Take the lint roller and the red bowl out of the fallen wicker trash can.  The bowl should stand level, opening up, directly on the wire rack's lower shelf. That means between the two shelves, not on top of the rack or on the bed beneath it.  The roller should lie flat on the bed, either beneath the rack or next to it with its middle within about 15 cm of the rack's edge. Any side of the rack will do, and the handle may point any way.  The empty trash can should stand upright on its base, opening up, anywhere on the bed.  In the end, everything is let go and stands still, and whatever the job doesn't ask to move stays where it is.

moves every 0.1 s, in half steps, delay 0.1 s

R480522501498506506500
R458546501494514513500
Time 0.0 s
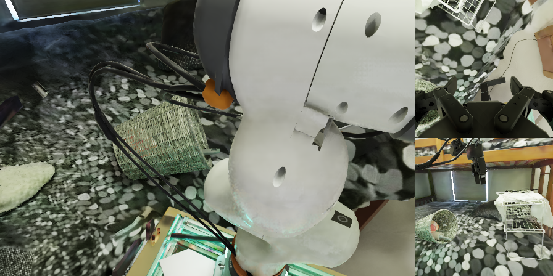C548 R589593412511599508580496440088e525527300

R441566501492520519500
R447558500492518516500
R443558498492520516493
R441560499492522519493
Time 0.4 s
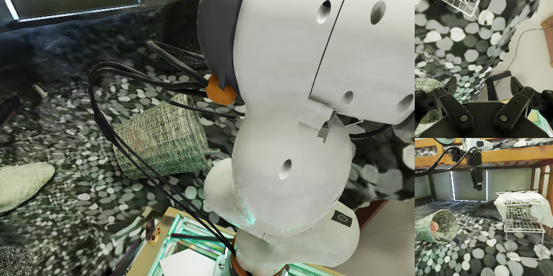C548 R583601412505600504576499435087e526527302

R432566498491524520494
R443552498493520517500
R443556498493520517500
R440558500492522519500
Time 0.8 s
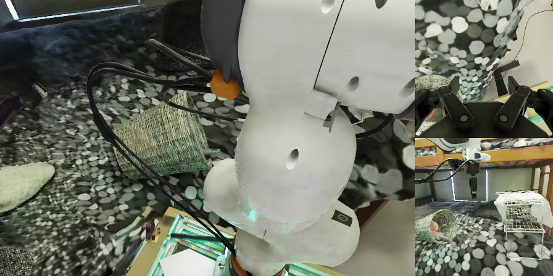C548 R575610412497600499569502428081e527527304

R432566500491526520500
R447554500494520516500
R446556502494522516493
R442560504494522516493
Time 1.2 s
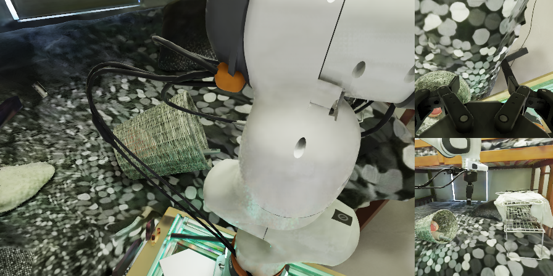C548 R567619412487599496562504421079e528527307

R435568504492526519495
R448556506494520516500
R448558506494522516500
R445560506494524516500
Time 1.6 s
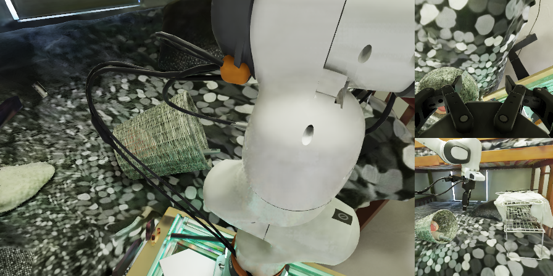C548 R559628412478597493554506416073e529527310

R436568505492526519500
R447554503496520514500
R446558505493522514492
R443560505494524516492
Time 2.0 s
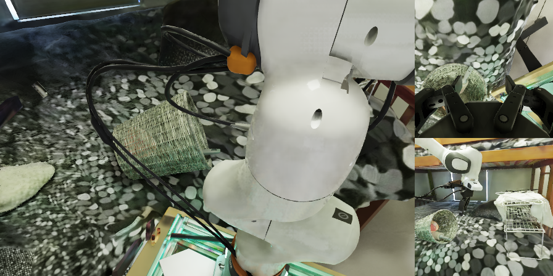C548 R551636412469595492545507411072e531527314

R433566506492526519494
R447554503493522514500
R447558503493522514500
R443560505492524516500
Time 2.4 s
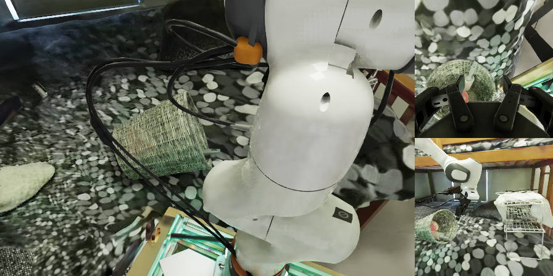C548 R543645412461592492536507407065e532527318

R436568505492526519500
R449554504493520514500
R449558504493520514493
R445558506493522514493
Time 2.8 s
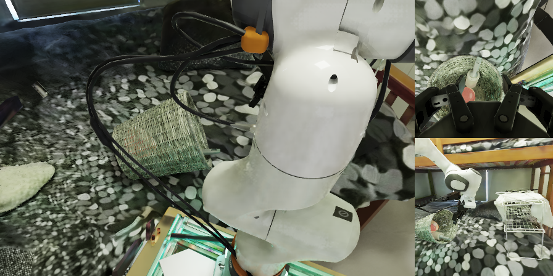C548 R535654413452587492526506404065e534528324

R436566505492526516495
R449554504492520512500
R447558503492518512500
R445560504493518510500
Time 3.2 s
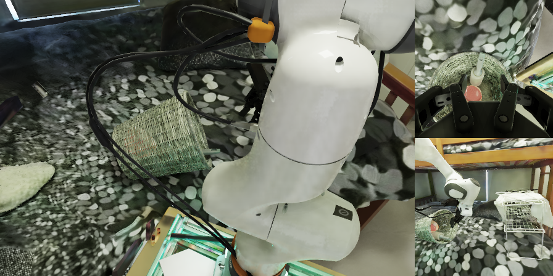C548 R527663413445583494517504402058e536530330

R437566504494520513500
R450554503494514508500
R448558501497512508500
R447560503498510506500
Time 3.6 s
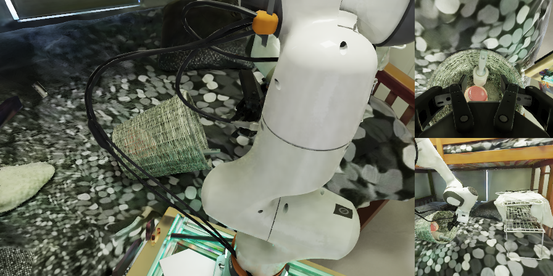C548 R518671413440580495509501400059e537532337

R441564501500510507500
R452554499498506506500
R457550500
R464542503
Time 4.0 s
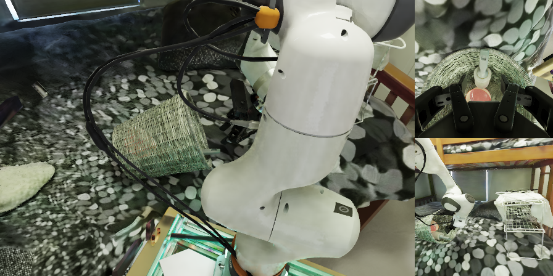C548 R511680413437578496505499400059e537535344

R467536507
R470530509
R474526509503502502500
R479520510
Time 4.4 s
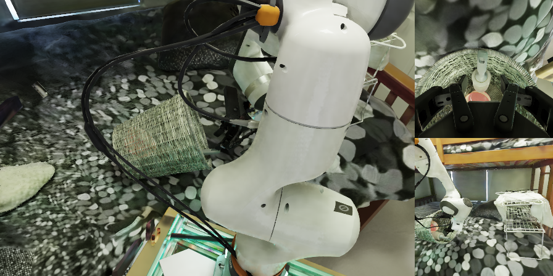C548 R506685412437577496505498400059e537537348

R483518510
R483516510
R483516510
R483516510
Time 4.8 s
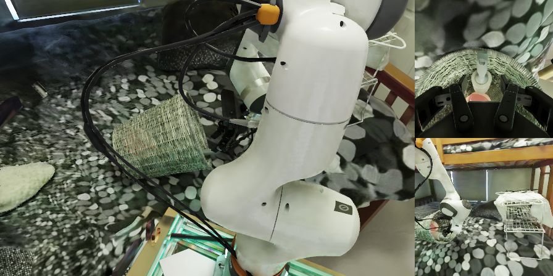C548 R504688412436577496504498400059e537539351

R486512510
R492508509
R494504508
R496502509
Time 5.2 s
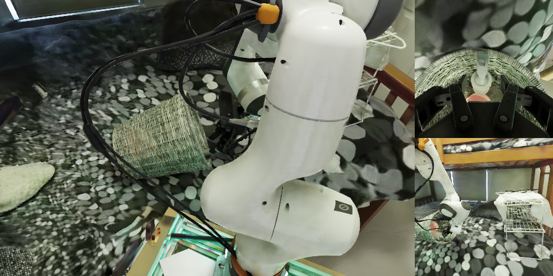C548 R502690412436577496504498400059e537540352

R496500509
R496500509
R497500508
R499500504
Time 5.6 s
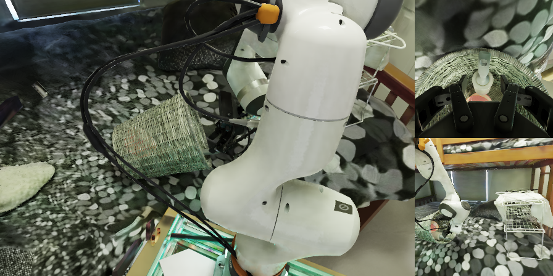C548 R502690413436577497504499400059e537540352

hold
hold
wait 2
R488518499
R481532499
